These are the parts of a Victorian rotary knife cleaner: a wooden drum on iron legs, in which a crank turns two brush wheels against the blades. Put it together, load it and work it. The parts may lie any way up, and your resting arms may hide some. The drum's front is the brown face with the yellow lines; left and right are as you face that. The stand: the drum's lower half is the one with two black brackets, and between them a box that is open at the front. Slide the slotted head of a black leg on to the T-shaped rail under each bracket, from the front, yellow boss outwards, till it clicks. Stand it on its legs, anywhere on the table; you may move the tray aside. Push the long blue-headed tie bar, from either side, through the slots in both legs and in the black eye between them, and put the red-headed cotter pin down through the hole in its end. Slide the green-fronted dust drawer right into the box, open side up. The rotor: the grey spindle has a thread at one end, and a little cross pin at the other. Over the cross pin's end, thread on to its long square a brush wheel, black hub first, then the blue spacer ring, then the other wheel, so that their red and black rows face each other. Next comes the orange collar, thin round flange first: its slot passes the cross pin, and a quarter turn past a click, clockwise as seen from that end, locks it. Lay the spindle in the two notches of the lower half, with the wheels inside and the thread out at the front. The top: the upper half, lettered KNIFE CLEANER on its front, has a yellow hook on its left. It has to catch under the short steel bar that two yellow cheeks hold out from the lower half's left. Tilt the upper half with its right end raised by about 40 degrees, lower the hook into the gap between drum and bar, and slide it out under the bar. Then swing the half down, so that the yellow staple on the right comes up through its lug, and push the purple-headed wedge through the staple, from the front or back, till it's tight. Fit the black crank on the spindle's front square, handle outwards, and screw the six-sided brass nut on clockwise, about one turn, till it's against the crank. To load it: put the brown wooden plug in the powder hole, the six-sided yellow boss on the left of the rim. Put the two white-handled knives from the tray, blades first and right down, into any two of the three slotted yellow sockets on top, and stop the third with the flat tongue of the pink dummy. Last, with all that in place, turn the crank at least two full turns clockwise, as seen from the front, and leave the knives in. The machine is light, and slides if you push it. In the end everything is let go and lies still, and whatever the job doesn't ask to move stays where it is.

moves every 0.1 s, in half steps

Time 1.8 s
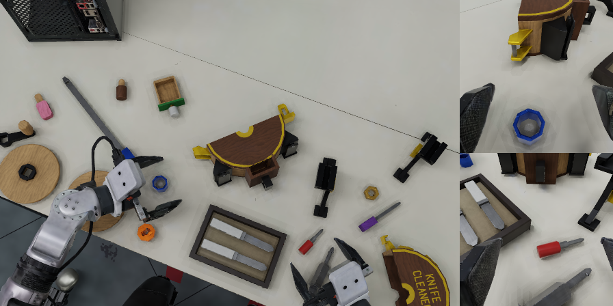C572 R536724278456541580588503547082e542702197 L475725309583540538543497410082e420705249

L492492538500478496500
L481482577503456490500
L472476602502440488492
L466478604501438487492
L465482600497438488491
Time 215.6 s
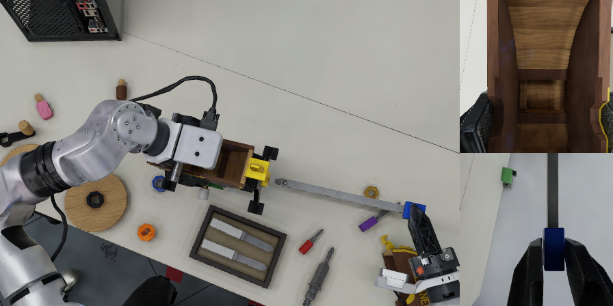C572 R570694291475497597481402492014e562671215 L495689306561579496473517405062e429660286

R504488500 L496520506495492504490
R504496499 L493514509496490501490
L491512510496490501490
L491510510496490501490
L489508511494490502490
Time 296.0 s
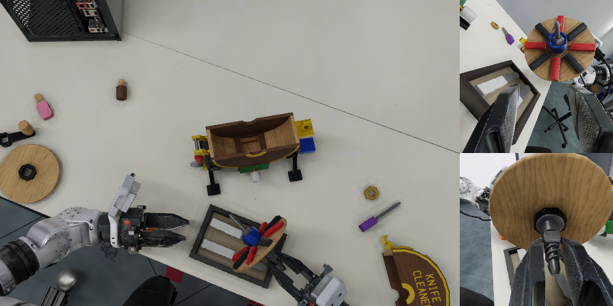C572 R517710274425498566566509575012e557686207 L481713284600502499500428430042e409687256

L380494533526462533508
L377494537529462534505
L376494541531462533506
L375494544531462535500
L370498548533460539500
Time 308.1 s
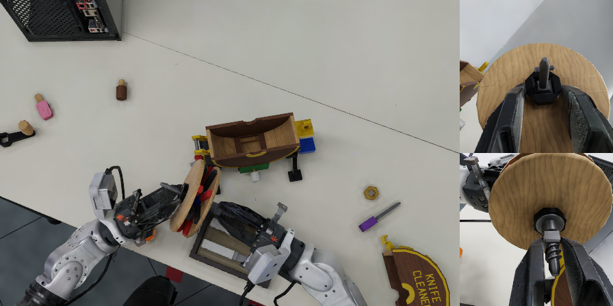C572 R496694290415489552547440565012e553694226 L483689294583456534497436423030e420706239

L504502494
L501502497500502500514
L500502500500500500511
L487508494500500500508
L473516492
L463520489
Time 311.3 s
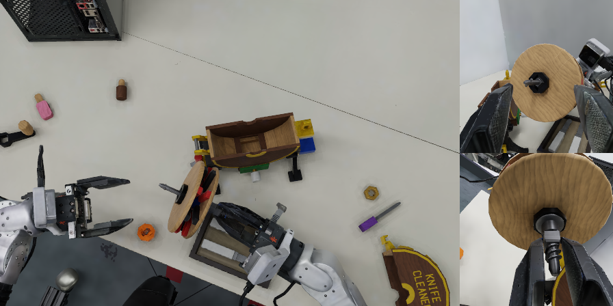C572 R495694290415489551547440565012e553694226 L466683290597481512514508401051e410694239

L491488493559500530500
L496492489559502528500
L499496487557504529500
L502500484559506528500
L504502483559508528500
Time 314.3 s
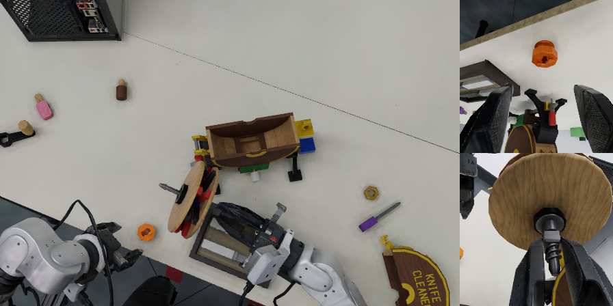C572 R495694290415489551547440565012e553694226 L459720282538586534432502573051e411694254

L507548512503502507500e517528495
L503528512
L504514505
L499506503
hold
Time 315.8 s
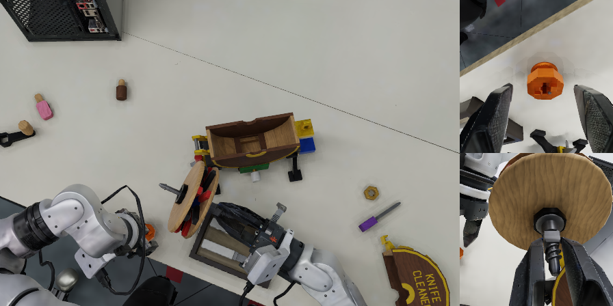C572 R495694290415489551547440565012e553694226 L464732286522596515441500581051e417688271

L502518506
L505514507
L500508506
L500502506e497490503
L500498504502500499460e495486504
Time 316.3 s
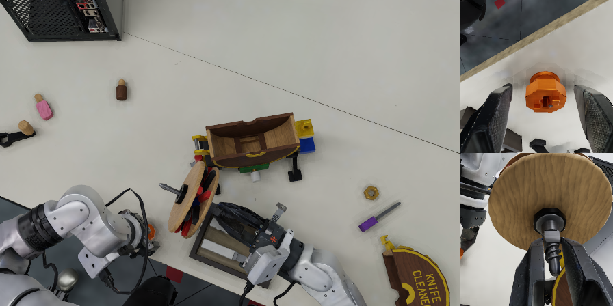C572 R495694290415489551547440565012e553694226 L464735287521597515441500581044e418690271

L502496506502500499460
L506496504501500497463
L501496504502500499471
L501496504502500499471
L501496504502500499471
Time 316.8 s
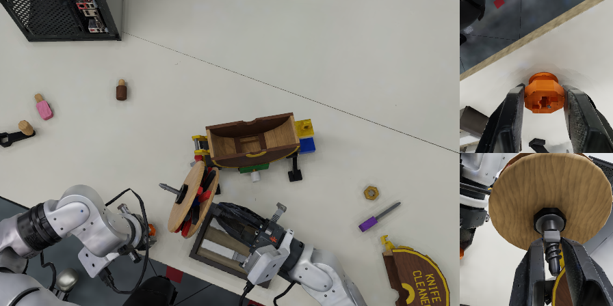C572 R495694290415489551547440565012e553694226 L464735287521597515441500581030e417688271

L501496504
hold
hold
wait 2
R540490497503506503490 L519470503485486491490
R579480494509512507490 L537438507472472483490
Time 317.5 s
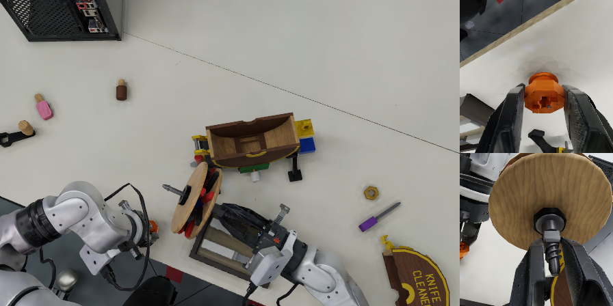C572 R499694289416489552548439564012e554693225 L466731289524596514438504579030e418686273

R603470489513518512490 L546422503459462478490
R602466485517518510490 L547426494452460476490
R589470479517516506490 L546426497449458475490
R580474479519514503490 L548424500452458476490
R569480479515514500490 L546424503452458476490
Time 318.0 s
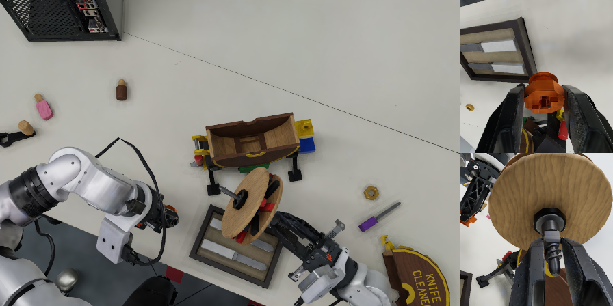C572 R518689285422480560556435551012e557690218 L477712290540592495423536552030e420675279

R561482480513514499490 L547422505454460476490
R551486482510512498490 L546422507454460476490
R545488484510510498490 L547420509454460476490
R540490486510510498490 L548418511454460476490
R536492488507510497490 L550416512455460475490
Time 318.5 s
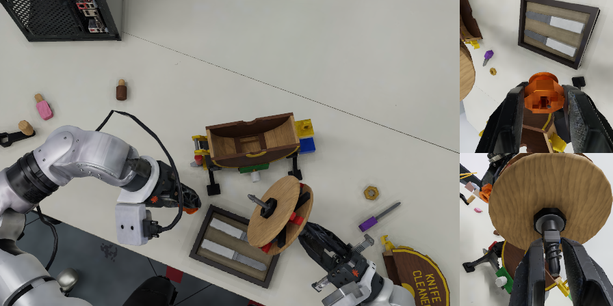C572 R527687281426477563558430543012e558688215 L487695292558579481422561513030e423670282

R525494492504506499490 L552416511455460475490
R516496498e496506491 L554416511455460475490
R511498500e495510493 L556416510458462476490
R512498502 L555418508462464476490
R507496501 L553436504468470480490
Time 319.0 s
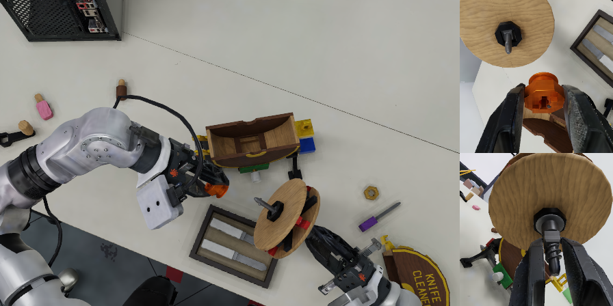C572 R529687281426477563557429541012e557689213 L499678294576562480435570471030e425667284

R507498501 L549452500474476484490
R507500501 L545478493485486489490
R504500500 L537498490493494494490
L523504493
L512498502
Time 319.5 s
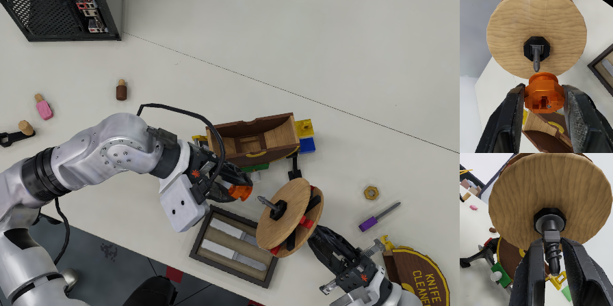C572 R529686281427476564558430540012e557689213 L506676292580556480441570460030e428667286

L506494504
L505492502
L503494503
L503492503
L503494503
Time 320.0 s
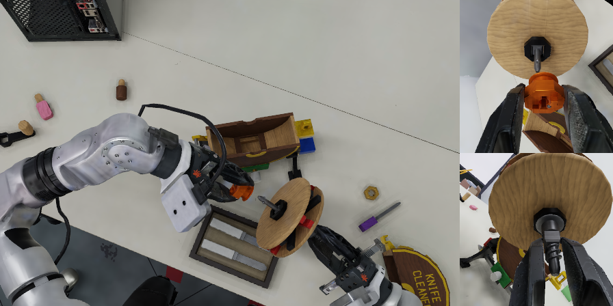C572 R530686281427476564559430540012e557689213 L507676292580556480441570460030e429667286

L503494501
L501496502
L501496502
hold
hold
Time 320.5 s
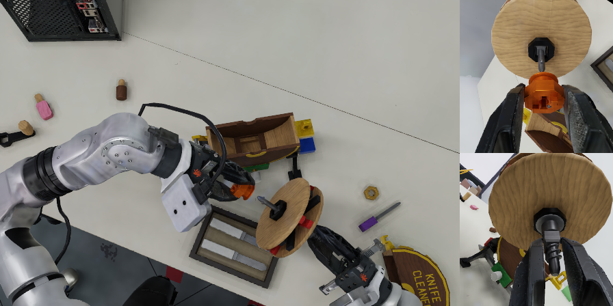C572 R529687281427477564558430541012e557689213 L507675292581556481441571460030e429667286

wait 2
L504502499
L507504497497502499490
L511506496497504497490
L511508496495504498490
L511512496
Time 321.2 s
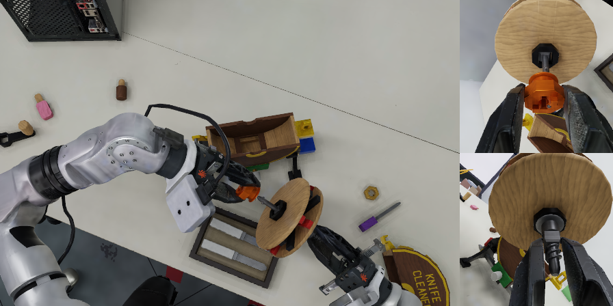C572 R529687281427477564558430541012e557689213 L509675291581554478442572461030e430668287

L511514496
L507514497
L509514494
L510512492
L509512490
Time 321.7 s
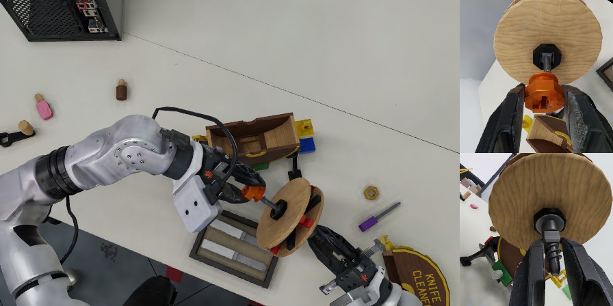C572 R530687281427477565559430541012e557689213 L511676291582554479443571459030e431668287

L511512485
R497494499 L514512481
R497494499 L514510481
R495492498 L500500500500500500490
R492490497 L500500500
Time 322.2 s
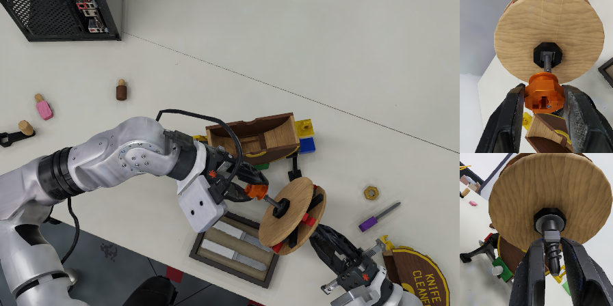C572 R530688281428478566559431541012e557689213 L512677292582555482443571458030e432668287

R492490497504496500490
R492490497 L503502497
R494492496 L489498489498506501490
R494492496 L475494486496510501490
R497494497 L480496487496510500490
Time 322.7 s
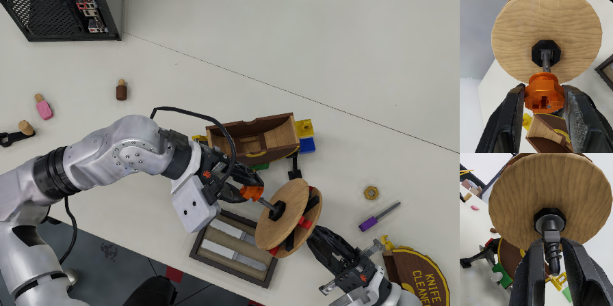C572 R529686280426476563558429541012e557689213 L510677291581554479442571460030e431668287

R503500503 L488500492496506500490
R506506504 L496500495
R506506504 L497502497
R505504502 L497502499
R503502501 L497502499
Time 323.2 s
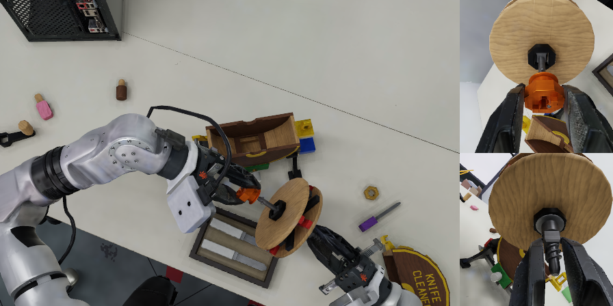C572 R529686281427476564558429541012e557689213 L509676291581554477442571460030e430668287

hold
hold
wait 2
L503500501
L505500502503500501490
L505500502
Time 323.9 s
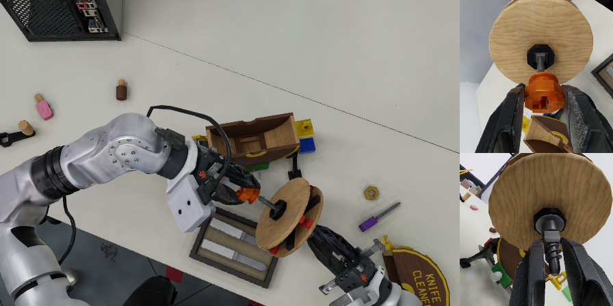C572 R529686281427476564558430541012e557689213 L509676291581554477442571460030e430668287

L504500500
hold
hold
hold
hold
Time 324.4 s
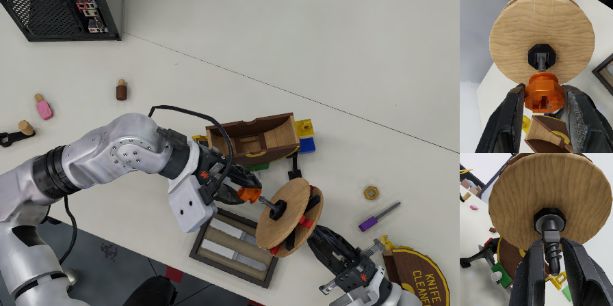C572 R529686281427477564558430541012e557689213 L509676291581554477441571461030e431668287

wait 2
L501502497
L505504496497502499490
L509504494
L512506493
L509508496
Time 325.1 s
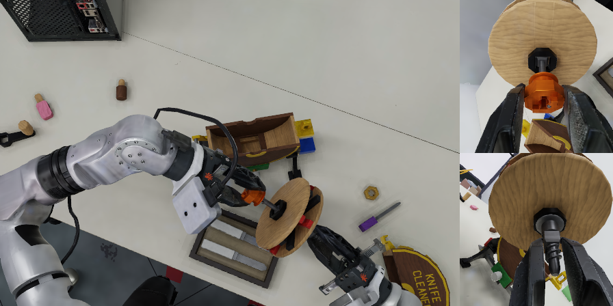C572 R529686281427477564558430541012e557689213 L511677290581554476441570460030e432669288

L510508494
L511506491
L511506491
L512506493
L512506493
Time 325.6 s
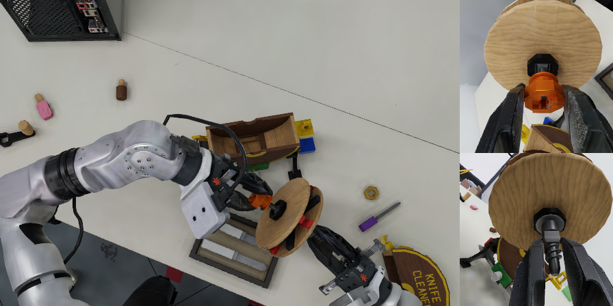C572 R529687281427477564558430541012e557689213 L513678289581554476441570460030e433669288

L510506494
L510506492
L511506491
L511506491
L511506491
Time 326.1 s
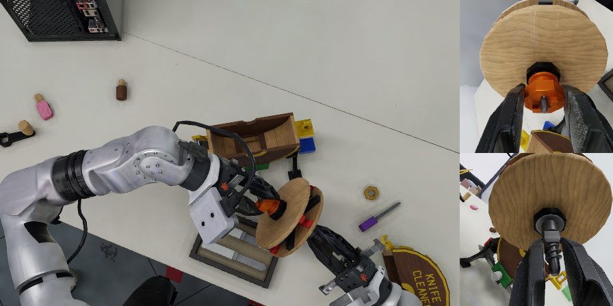C572 R529687281427477564558430541012e557689213 L516680287581554476441570460030e435670289

L511506491
L510506494
L506504493
L506502493
L503502492
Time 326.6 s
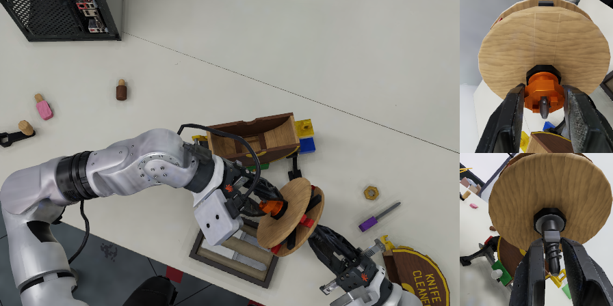C572 R530687281428477565559430541012e557689213 L517681287581554477441570459030e436670289

L503502492
L503500492
L503500492
L503502492
L503502492
L501500491
L501498491
L501498491514510492490
L501498491526518485490
L501498491537522479490
L501498491537522479490
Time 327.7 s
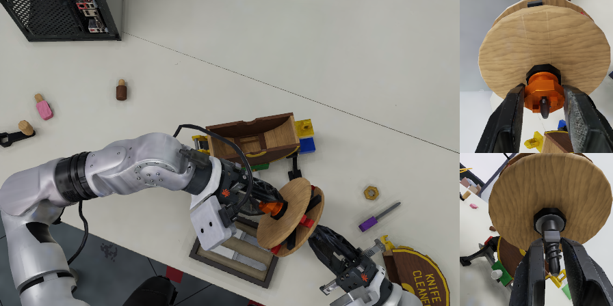C572 R530687281428477565559430541012e557689213 L517680287583551479445580475030e435672289

L501498491537522479490
L501498491537522479490
L503498490537522479490
L503498492537522479490
L501498493537522479490
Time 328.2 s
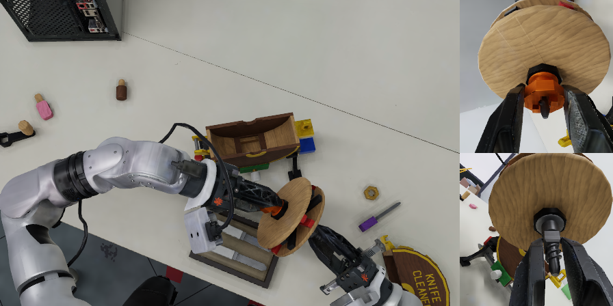C572 R530687281428477565559430540012e557689213 L517680287588544481457590507030e434674288

L501500493537522479490
L501500491537522479490
L501500491535522479490
L501500491535522479490
L501500491536522481490
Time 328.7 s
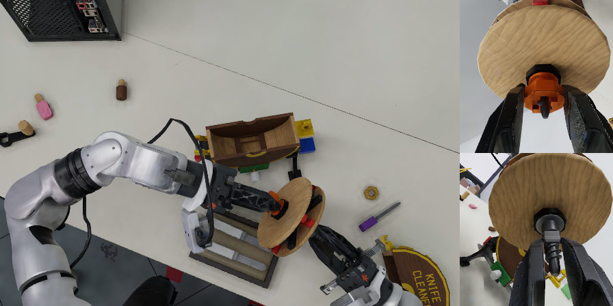C572 R530687281428477565559430540012e557689213 L517680288591536479474589538030e435677288

L501500491537522481490
L501500491537522479490
R496502500 L500502489535522479490
R496502500 L500502489536522481490
R497502499 L500502489532520483490
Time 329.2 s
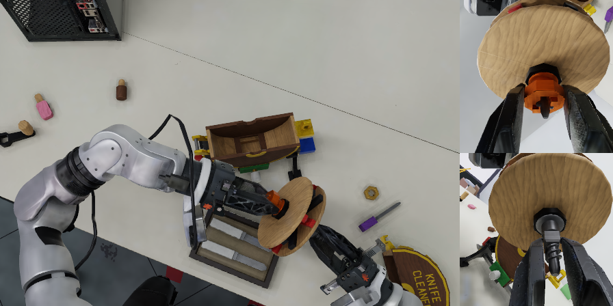C572 R530686281428476565559430540012e557689213 L517680288593528475493577564030e437680288

R496502500 L500502489530518484490
R496504500 L500502489528518484490
R496504500 L501502491529518486490
R496504500 L500504489529518486490
R496504500 L500504489527516487490
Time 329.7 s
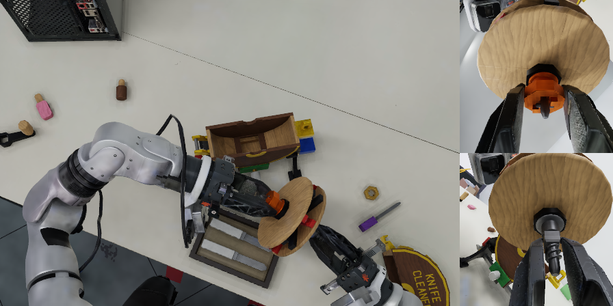C572 R530686281428476565559430540012e557689213 L517679288593523470510561578030e439682288

R496504500 L500504489527516487490
R496504500 L502502488529516486490
R496504501 L503504490520512490490
R496504501 L503504490509508494490
R496504500 L500500500500500500490
